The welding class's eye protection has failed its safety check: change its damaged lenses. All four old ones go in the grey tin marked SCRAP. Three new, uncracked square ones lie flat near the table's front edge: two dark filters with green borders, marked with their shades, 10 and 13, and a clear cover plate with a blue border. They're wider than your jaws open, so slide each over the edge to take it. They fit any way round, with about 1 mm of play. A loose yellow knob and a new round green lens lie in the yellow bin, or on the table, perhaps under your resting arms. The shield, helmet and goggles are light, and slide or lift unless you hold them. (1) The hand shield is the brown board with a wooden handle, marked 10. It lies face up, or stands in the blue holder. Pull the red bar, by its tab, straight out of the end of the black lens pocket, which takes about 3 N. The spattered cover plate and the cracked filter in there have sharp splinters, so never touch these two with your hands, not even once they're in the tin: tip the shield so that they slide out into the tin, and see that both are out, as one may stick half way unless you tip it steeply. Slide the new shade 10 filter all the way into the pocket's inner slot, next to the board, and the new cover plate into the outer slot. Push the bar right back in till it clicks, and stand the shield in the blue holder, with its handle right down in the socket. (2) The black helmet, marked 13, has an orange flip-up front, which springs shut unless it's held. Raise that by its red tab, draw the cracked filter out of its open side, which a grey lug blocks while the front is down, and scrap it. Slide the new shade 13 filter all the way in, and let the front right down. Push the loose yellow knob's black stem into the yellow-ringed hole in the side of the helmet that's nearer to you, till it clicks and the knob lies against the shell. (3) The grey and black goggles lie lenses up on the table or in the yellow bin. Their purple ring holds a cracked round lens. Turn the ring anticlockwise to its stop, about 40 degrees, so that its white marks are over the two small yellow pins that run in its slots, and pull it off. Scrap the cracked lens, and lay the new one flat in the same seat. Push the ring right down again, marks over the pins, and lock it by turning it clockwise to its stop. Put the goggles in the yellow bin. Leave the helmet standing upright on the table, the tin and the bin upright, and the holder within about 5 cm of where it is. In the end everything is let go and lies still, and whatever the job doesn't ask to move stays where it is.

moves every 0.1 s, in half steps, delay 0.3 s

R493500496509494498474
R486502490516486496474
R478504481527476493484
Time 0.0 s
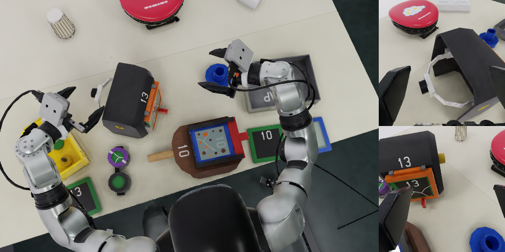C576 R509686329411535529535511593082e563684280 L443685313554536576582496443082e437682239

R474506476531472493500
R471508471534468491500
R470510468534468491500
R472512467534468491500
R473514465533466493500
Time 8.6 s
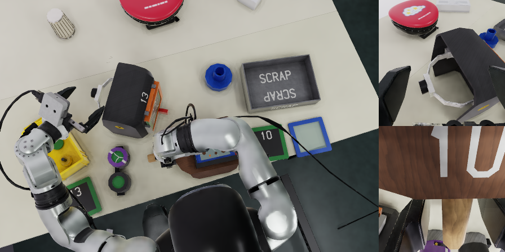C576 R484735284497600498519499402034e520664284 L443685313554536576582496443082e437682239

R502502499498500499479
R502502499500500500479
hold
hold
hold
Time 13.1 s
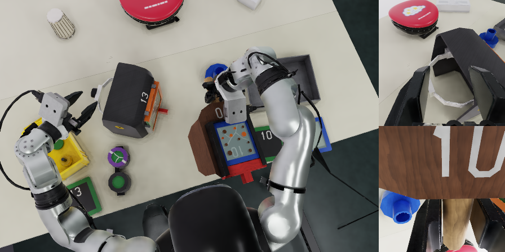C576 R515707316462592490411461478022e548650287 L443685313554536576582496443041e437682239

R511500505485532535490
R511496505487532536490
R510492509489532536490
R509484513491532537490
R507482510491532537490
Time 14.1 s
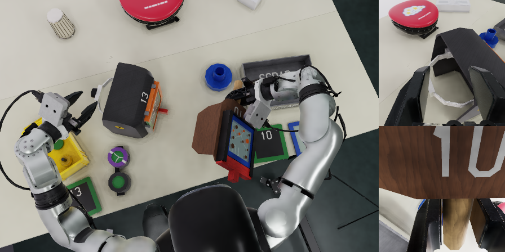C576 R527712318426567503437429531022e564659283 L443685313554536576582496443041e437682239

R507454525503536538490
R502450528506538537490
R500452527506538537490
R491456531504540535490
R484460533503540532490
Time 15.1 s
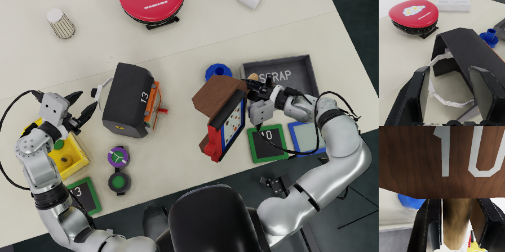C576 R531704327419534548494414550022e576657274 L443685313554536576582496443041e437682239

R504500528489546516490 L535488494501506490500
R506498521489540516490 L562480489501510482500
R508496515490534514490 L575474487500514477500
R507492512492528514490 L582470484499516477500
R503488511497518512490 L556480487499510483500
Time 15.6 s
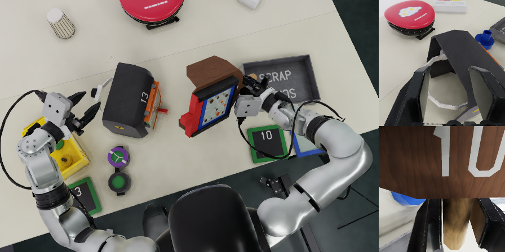C576 R531706332437533570518419556022e576657274 L446685312557534575581493441041e437682239

R499484510502510509490 L558476488501510484500
R493482508504504507490 L565472486501510484500
R490480507504500507490e506504495 L581470480498514479500
R490480507504500507490e506504495 L559476484500510485500
R488476507507498506490 L559476484500512485500
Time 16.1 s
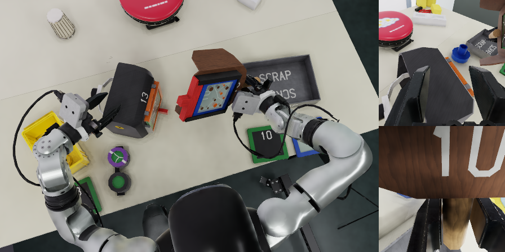C576 R534709333447536577530424557022e576657274 L460680309567526570574482435041e439685241

R488478505507498504490 L565476484499512483500
R496492501 L579474479498514479500
L559482482498510485500
L550488486497510489500
L545490488498508493500e516504515
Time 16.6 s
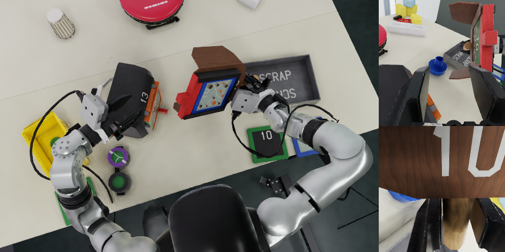C576 R532706334447534577533424556022e576657274 L475674306575517564566473430041e444689245

L547492489498508493500e515504513
L543492490498508493500
L538492490498508493500
L531494493499508496500
L525496493499506498500e502500501
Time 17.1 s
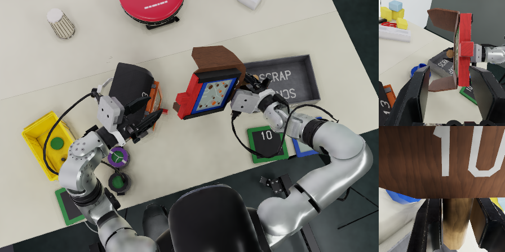C576 R532706334446533578533423555022e576657273 L484672304579511560560467427041e449692249

L523498494499506498500e497500497
L528496491499508496500
L526498495498508493500
L520500495499506496500
L514502496
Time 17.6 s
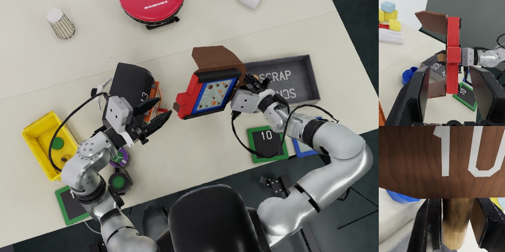C576 R532706334446533578533423555022e576657273 L489670303581509558558466426041e451692251

L509502497e492498493
L509502497e492498493
L509502497
L509502498
L504502499
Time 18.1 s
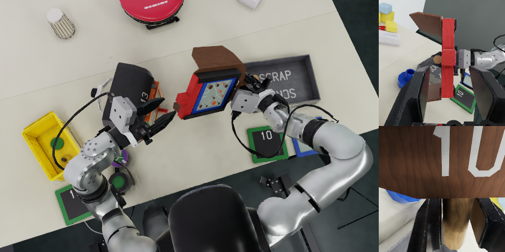C576 R532706334446533578533423555022e576657273 L491670302581508558556465425041e452693251

hold
hold
hold
hold
hold
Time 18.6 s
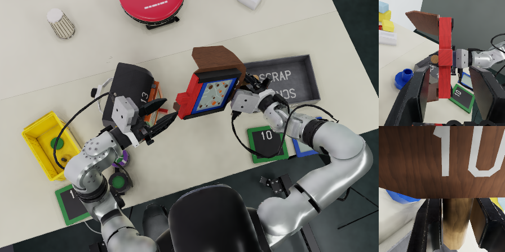C576 R532706334446533578533423555022e576657273 L492670302582507556555464424041e451692251

L501502504
L504504507
L512508516501502498500
L517510522e493498494
L516508517e492498493
L515504513
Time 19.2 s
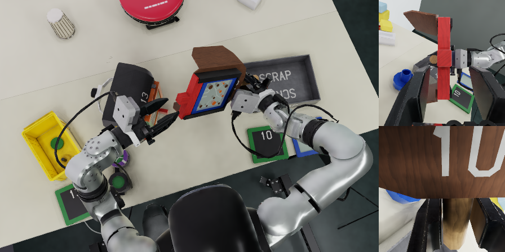C576 R532706334446533578533423555022e576657273 L493670302583507555554464424041e451692251

L518498509
L516498511
L516496511
L513498512
L513498512
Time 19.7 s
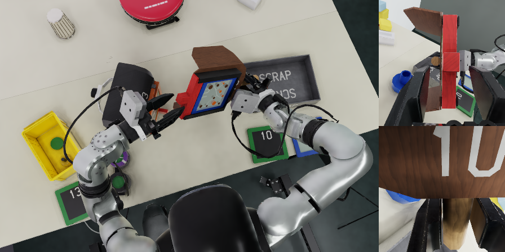C576 R532706334446533578533423555022e576657273 L496672306583507555553463424041e451692250

L511496512
L506494508
L503494505e494496498
L501494502504500501460e492496498
L502494501504500499460
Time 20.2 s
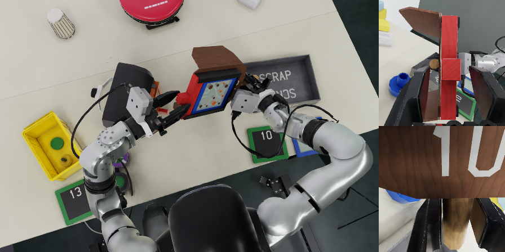C576 R532706334446533578533423555022e576657273 L499673307584507555553463424041e452692252

L502492499504500499474
L500494500504498499484
L500494500502500501484
L499496502502500501484
hold
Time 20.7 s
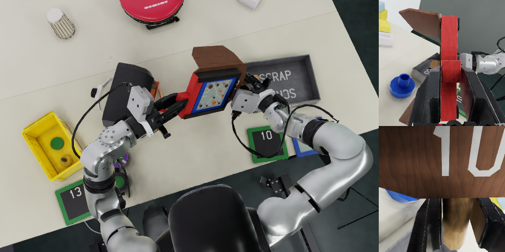C576 R533706334447533578533423555022e576657273 L499673308583507555553464424017e452692252

hold
hold
hold
L492494498
L487490494
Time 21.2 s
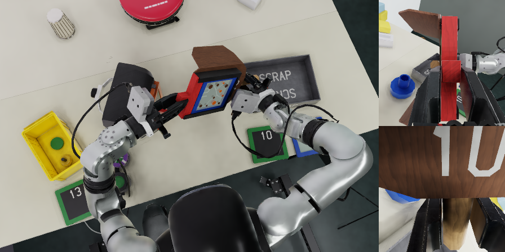C576 R532706334447533578533423555022e576657273 L499672308583507555553464423017e452692252

L478484491
L472480490
R506504502 L468478488
R504502501 L470480487
L473484486
L475486484
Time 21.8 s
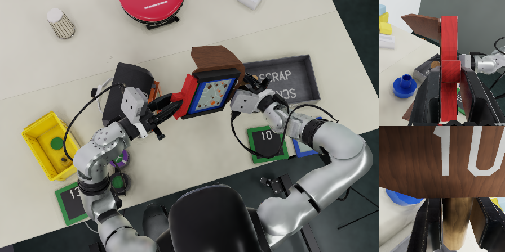C576 R532706333446533578533424555022e576657273 L496669307583506555554465423017e449690251

L485490487e479486487
L494498492e484490489
L501502496
L503504497
L501506498
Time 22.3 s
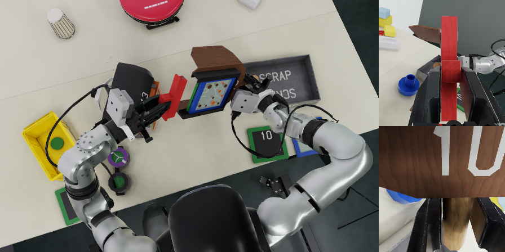C576 R532706333446533578533423555022e576657273 L490666305583506556555466423017e446687250

L499506498
L498506499
L500504500
hold
hold
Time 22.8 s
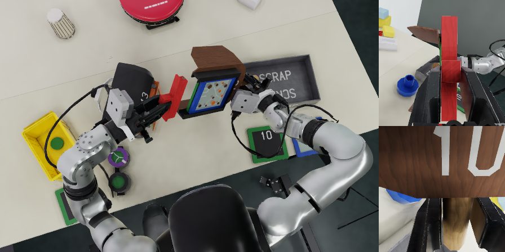C576 R532706333446533578533423555022e576657273 L490665304583506555554465423017e445686250

hold
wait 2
R523504515491502495490 L472514496496494501490
R547510531484506491490 L444526492493488504490
R547508531485508494490 L448520493494488505490
R554508530483510493490 L446516492496488507490
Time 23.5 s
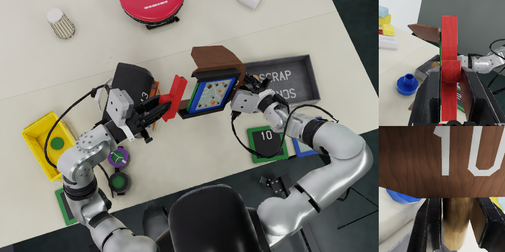C576 R532706334446534577532424556022e576657273 L490666304583507555554464424017e444686249

R560504528481510492490 L439520488493488508490
R577504535478514489490 L421532485490482512490
R555500525485510494490 L447518491494488507490e476486460
R557498519485510494490 L447516489494488507490e479484458
R563498514484510491490 L440518484494486507490
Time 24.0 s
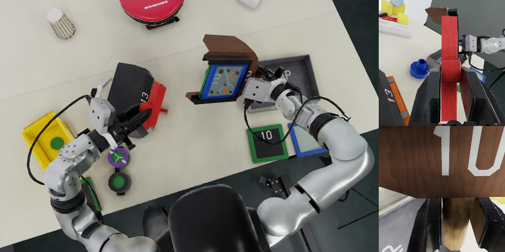C576 R544708339453548574529429564022e576656273 L478672302577515561562462431017e440686241

R582496520481514488490 L427528479489484509490
R563496514486512492490 L445512488496486507490
R565494507487512494490 L443510489495486509490
R565492498485512494490 L436516483493484508490
R586488498482516491490 L418526480490478514490
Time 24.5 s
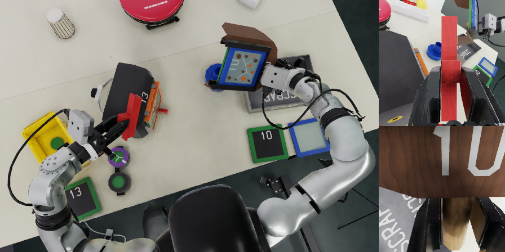C576 R558709343463560571528435571022e577656273 L465679298570526567571460441017e435683231

R565492498487514494490 L441514487495484509490
R563488491487514494490 L442510485495484509490
R566482482485514494490 L433514478493482510490
R583478474484516491490 L418522474489478516490
R564486481488514492490 L441510482495484511490
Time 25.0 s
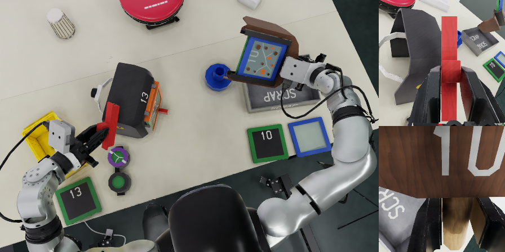C576 R571707343471570566530441575022e577655272 L453684294561535571578460452017e433680224

R559484476488512492490 L441508481495484511490
R561478470486512492490 L433510474490482512490
R576470460484516491490 L418516467487478517490
R557484471486514492490 L440506478492484512490
R555486468486514492490 L440506476492484512490
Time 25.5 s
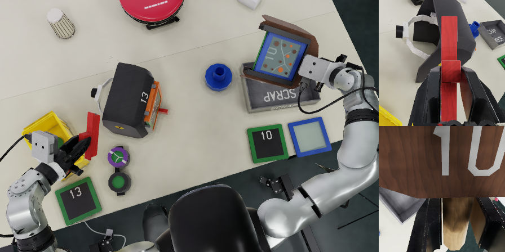C576 R583702338479576561533447578022e579654269 L441689289550544574585462465017e433677218

R557484461484514489490 L434508470490482514490
R572476452483518487490 L420516462484478518490
R552486465486514490490 L443506475492486514490
R551496467487514488490 L443508475492486514490
R555502462486516485490 L436512469489482516490
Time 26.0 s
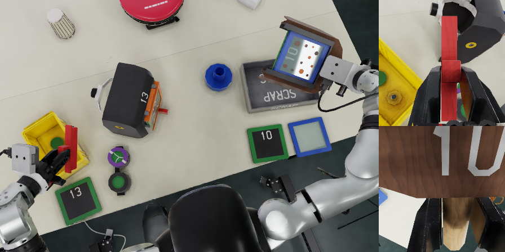C576 R595696331489583555536452580022e581652265 L427694282537556574592465480017e432673214

R569500456483520480490 L425520459484478518490
R569510456481520478490 L425524459484478518490
R567520457481518478490 L425528457482478518490
R567528455481518478490 L426534455482478518490
R567534455482518476490 L431542452480480517490
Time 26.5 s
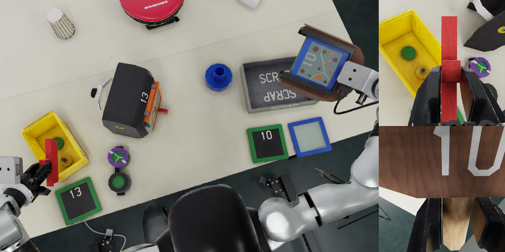C576 R607695323504588548539455580022e582651262 L415699275523566572596472495017e433670211

R565536457483516474490 L434548454480480517490
R563540456482516476490 L437552452479480515490
R545530467486512483490 L456538464485486510490
R540526470486510483490 L461538463484488512490
R540524472487508481490 L462548460484488512490
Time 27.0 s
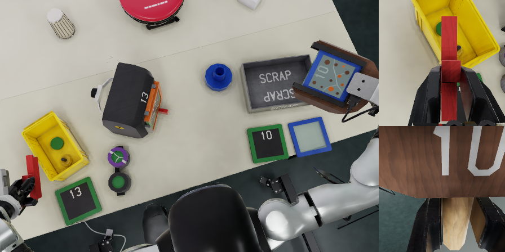C576 R619700315522591536540458581022e582652262 L402708267506576565597481512017e433670211

R546534464480510475490 L454560451481486515490
R538522471487510481490 L465540463486490513490
R522506490483506478490 L468542468486492511490
R509494505478502475490 L470552466485492510490
R510494501476502474490 L474550467485492508490
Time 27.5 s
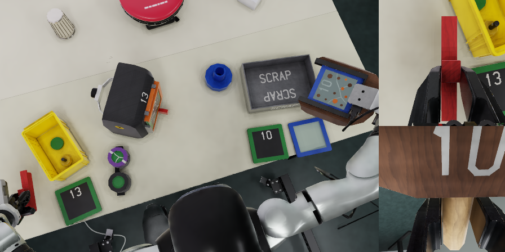C576 R626707309535590525538462584022e582653264 L395719259496583556597489523017e433673211

R504476507477498470490e491506518 L483544474490496507490
R501456519477496466490e488502519 L487538486494498507490
R489438538480488463490 L490534491496500505490
R489430543485486464490 L490524491496500505490
R498440527490492470490 L490514491496500505490
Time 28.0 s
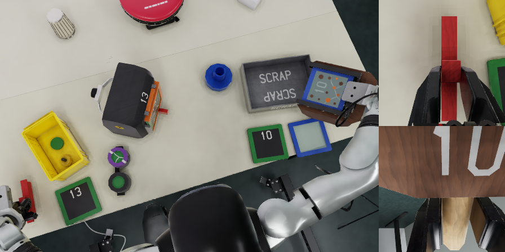C576 R625705312547587516530467590022e579654268 L391729255491586550596493528017e434677213

R496446528490488470490 L492508491496500505490
R493442531493484469490 L494504492494500505490
R494450527495486474490 L494504492
R488452526493484473490 L495504490495500503524
R480448532492482471490 L495504490497500503524
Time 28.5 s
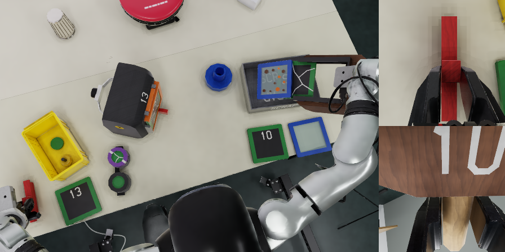C576 R620692322562577517511470595022e576652273 L391733255490586550596494528017e434680214

R483452530493486473490 L497502491498500501520
R476454526490490470490 L495498494
R467450526488492469490 L495496496
R468448524490494470490 L497496497
R462450522490496470490 L498496499
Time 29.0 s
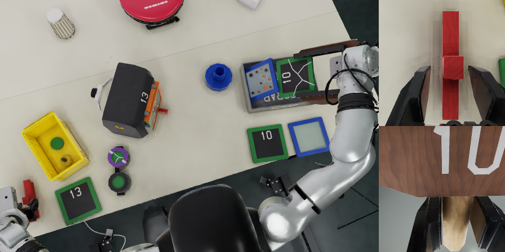C576 R616682330571566524493472596022e573649274 L391734254490587549596495528040e434680214

R456448521489500467490
R459452517491500468490
R455452518493500469490
R458454515493500469490
R458456515494500469490
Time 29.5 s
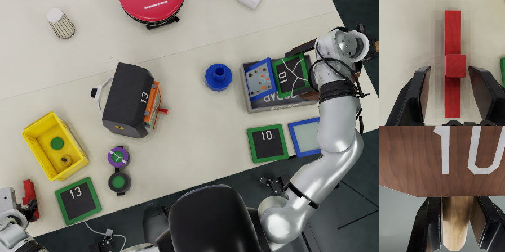C576 R606672336580554525481483597022e566647279 L390734254489587549596496528040e434680214

R477466508498502479490
R481470507499502481490
R484472506499502481490
R481474507500500479490
R484476506499500481490
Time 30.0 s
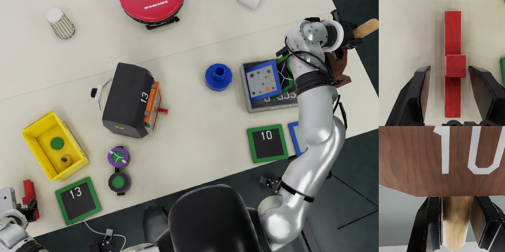C576 R596665340587542526476492597022e559646283 L390734254489587549596496528040e434680214

R491478503501502484490
R491478503502502486490
R491478503502502486490
R491480502502502486490
R496480501502502486490
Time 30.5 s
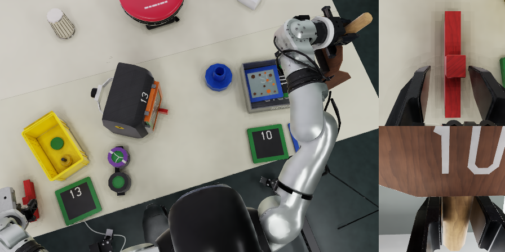C576 R591663342590535527473496596022e556646284 L390734254489587549596496528040e434680214

R498484499501502488490
R500486500503502490490
R502486499502504492490
R502486499504504493490
R505488497504504495490
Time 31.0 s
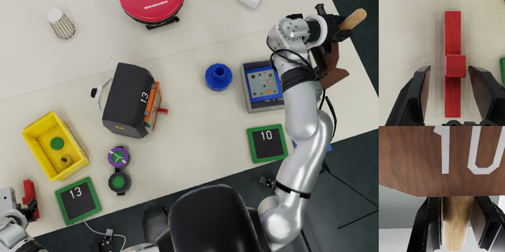C576 R589661343591531528471498596022e554647285 L390734254489587549596496528040e434680214

R505490497504504495490
R505492497502504494490
R502492499
R501496498
hold
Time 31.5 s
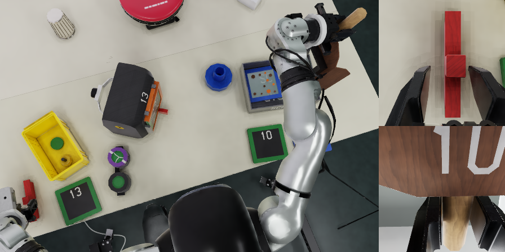C576 R589661343591530528472498596022e553647285 L390734254489587549596496528040e434680214

hold
hold
hold
R497494503496494501490 L500486500
R491490508490490499490 L500472500
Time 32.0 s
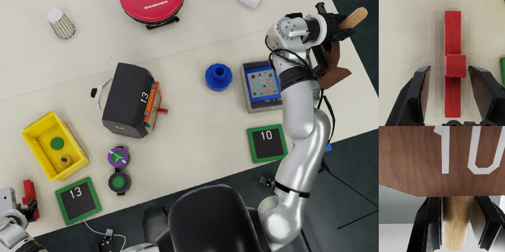C576 R589660343592528527473498596022e553647285 L390734254489587549596496528040e434679214

R483496514480480496490 L501454502
R475506520473474494490 L503446505
R467514521466470494490 L503462505
R465518521464470494490 L502482507
R461522518464468494490 L503498505
R460524515464468494490
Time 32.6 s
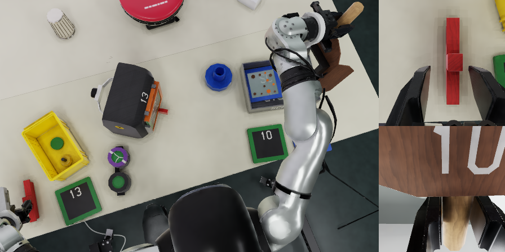C576 R587659345590530533463509592022e553645285 L390726253489587548596497528040e433676212

R456528514462468493490
R459528511462470493490
R456530508462470493490
R455530505462470493490
R451532502463470491490
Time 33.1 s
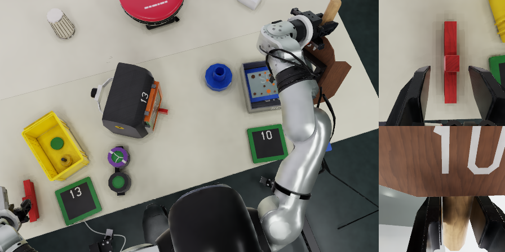C576 R579664348582536544445534576022e551644284 L390725253489587548596496528040e433675212

R450534500463470491490
R448536499463470491490
R447538497463472491490
R448540493463472491490
R448544491463472491490e483512508
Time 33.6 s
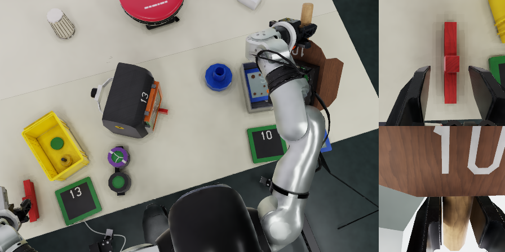C576 R569671349574544550433555551022e548643285 L390725254489587548596496528040e433675212

R447546489465470492490e486512506
R441546489464468494490
R435542487467466492490
R436544483467468492490
R440546478466468494490
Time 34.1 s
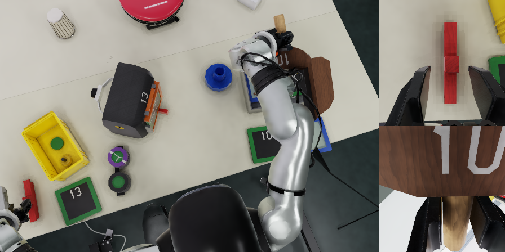C576 R558680348566553553430568520022e544645286 L390725254489587549596496528040e433675212

R440548476466466494490
R442546470466464496490
R440546470468464497490
R440542464468464497490
R440540464470464497490
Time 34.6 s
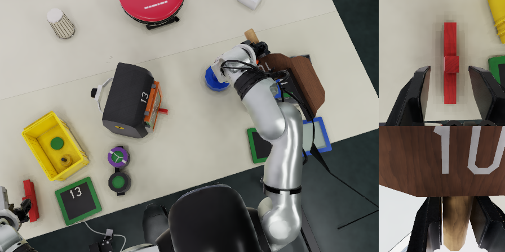C576 R544689344556563554432572486022e539645286 L390725254489587549596496528040e433675212

R444540456468464497490
R445538455467464499490
R446538449467464499490
R449536447469464499490
R450536444469462499490
